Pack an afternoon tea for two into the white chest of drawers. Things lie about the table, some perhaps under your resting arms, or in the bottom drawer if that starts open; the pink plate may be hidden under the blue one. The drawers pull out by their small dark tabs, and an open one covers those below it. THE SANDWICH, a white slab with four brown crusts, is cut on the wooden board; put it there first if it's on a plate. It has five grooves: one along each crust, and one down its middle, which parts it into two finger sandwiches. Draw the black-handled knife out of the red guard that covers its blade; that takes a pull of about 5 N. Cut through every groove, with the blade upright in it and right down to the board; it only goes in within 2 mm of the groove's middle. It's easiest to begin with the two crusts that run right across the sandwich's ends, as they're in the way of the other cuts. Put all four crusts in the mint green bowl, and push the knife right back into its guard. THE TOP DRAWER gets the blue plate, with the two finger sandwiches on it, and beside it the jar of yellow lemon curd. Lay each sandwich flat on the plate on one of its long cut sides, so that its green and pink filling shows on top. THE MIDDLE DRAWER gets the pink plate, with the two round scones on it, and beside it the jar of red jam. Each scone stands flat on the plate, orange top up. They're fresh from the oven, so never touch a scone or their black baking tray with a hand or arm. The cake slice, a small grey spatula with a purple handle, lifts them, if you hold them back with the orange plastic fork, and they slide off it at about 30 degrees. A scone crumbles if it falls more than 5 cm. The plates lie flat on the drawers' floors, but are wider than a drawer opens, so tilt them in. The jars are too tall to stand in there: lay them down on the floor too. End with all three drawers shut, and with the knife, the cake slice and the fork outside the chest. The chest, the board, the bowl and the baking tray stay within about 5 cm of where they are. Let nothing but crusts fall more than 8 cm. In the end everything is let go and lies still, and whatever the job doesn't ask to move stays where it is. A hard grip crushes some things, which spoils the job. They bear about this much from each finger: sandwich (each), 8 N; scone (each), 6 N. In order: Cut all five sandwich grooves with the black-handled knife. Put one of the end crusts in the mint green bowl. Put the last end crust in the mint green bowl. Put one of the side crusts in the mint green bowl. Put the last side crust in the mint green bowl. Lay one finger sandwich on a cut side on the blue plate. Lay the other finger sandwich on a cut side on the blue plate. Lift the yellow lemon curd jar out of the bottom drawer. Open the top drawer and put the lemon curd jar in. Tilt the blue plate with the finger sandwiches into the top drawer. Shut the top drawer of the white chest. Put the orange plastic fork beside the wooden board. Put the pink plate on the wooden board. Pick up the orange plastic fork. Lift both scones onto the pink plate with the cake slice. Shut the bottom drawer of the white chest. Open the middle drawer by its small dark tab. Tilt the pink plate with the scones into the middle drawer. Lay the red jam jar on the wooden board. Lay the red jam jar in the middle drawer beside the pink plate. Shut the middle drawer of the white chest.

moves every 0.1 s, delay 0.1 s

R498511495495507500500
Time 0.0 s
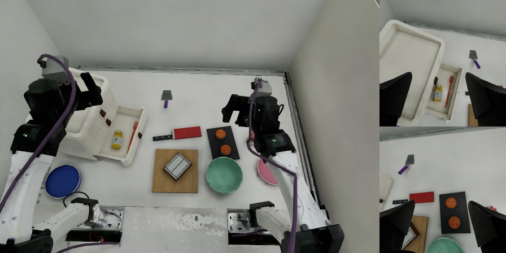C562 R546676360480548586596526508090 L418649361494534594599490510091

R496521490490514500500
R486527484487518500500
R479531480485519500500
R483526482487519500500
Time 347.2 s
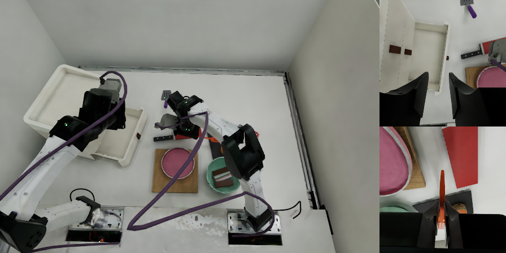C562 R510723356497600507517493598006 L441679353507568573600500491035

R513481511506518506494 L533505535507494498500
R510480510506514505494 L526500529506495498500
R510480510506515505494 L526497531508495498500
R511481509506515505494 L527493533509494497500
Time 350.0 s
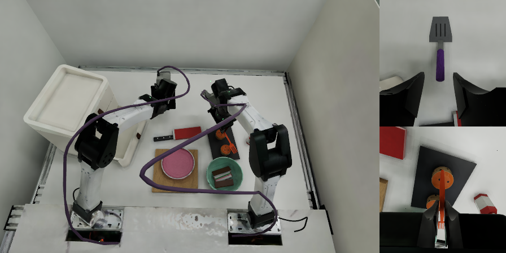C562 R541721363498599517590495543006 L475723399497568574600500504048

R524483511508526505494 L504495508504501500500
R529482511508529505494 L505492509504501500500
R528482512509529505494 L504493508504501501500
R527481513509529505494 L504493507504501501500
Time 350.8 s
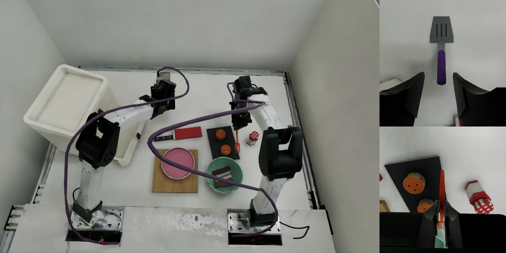C562 R556720366501598520600500499006 L474724400498567574600500503048

R506488511509507501494 L504493507503500500500
R503491509508504500494 L503494506503500500500
R502494506507503500494 L502496504
R503494507507502500494 L500498502
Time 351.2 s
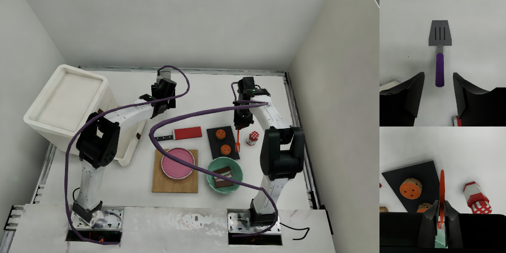C562 R558722367501598522600501491006 L475723401498566575600499503048

R503494507506502500494
R503494508506501499494
R503493508506501499494
R503493507506501499494
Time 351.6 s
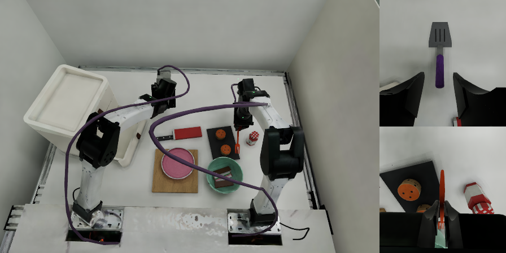C562 R558723366501597522600501491006 L475722402498565576600500503048

R503492507506501499494
R503490507506501499494
R503489508506501500494
R503489508506501499494
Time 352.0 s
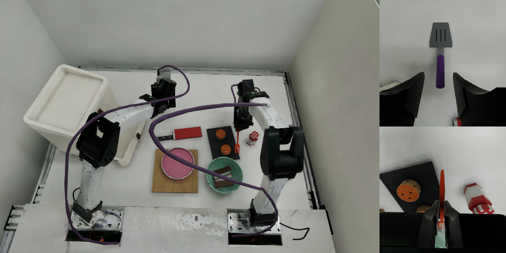C562 R558724366501597522600501491006 L475722402497565576600500503048

R502489507505501500494
R502490505504501500494
R501492503503501500494
R501496502
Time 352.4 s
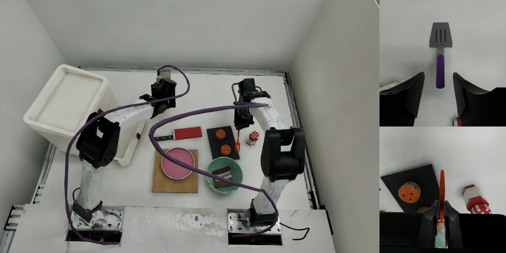C562 R559722368502597526600501490006 L475722402497565576600500503048

hold
hold
hold
hold
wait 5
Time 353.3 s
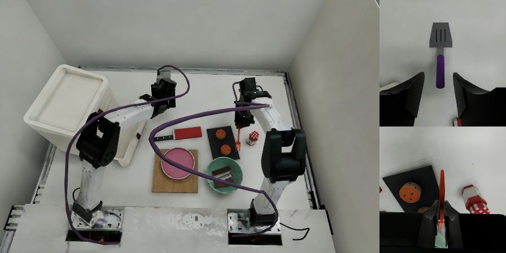C562 R559721368502596527599501489006 L475722402497565576600500503048

hold
L503506507501500499500
L505512514503500499500
L505512514503500499500
L503514510
L501511508
L500508509501500499500
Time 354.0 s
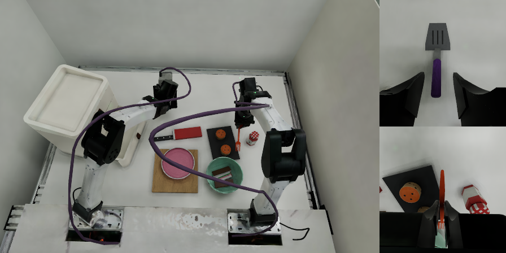C562 R559721368502596527599501489006 L476727404498565576600500503048

L500510509
L499508507
L497507504
L496506503500500500500
